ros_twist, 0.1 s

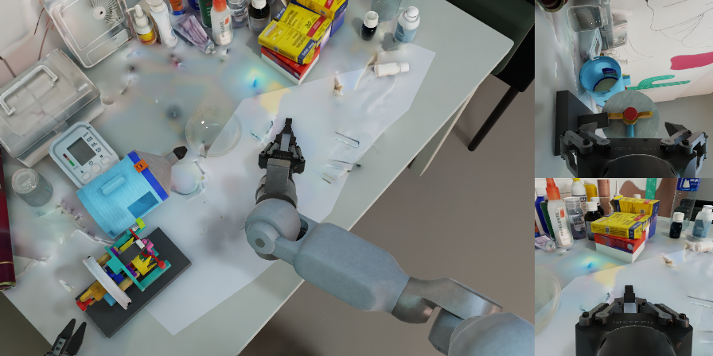R 564 -347 20, 61 -60 -52, -70 -71 0, 17. L 456 191 118, 53 -84 5, -13 -2 99, 101. Camera 126 24 1280, 28 -21 -94, -59 -81 0

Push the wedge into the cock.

right_twist: {linear: {x: 0.004, y: 0.037, z: 0.107}, angular: {x: 0.03, y: 0.01, z: 0.74}}
right_gripper: {position: 0.000}
left_twist: {linear: {x: 0.000, y: 0.000, z: 0.000}, angular: {x: 0.00, y: 0.00, z: 0.00}}
left_gripper: {position: 0.102}
